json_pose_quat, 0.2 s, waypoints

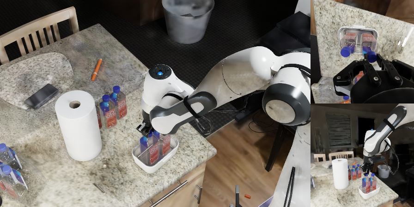R 525 152 211, 14 3 -99, -18 98 0, 30. Camera -168 702 1365, 51 -43 -75, -64 -77 0
{"arm": {"position": [0.525, 0.152, 0.211], "rotation": [0.074, -0.091, 0.993, 0.008], "gripper": 0.030}}

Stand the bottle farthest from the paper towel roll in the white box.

{"arm": {"position": [0.524, 0.148, 0.187], "rotation": [0.085, -0.094, 0.992, 0.009], "gripper": 0.000}}
